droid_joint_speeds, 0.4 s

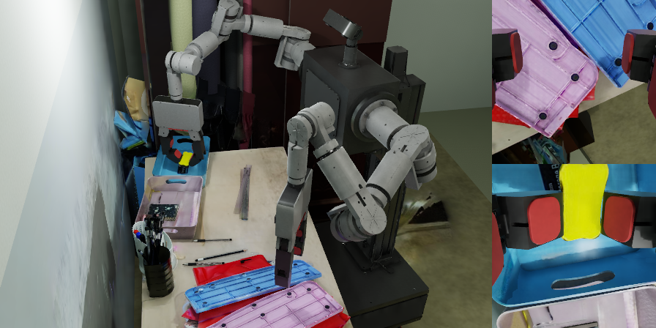R joints 15 84 -17 -51 -70 -91 -14, 497 -327 68, -5 -7 -100, -83 55 0, 7. L joints -157 -60 128 -108 -79 132 -23, 383 431 172, 0 -1 -100, -69 -72 1, 106. Camera 874 1408 1261, -29 -77 -56, -94 35 0

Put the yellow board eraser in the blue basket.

[-0.10, -0.01, -0.04, -0.03, -0.05, 0.11, 0.01, 0.98, 0.00, 0.00, 0.00, 0.00, 0.00, 0.00, 0.00, 0.00]
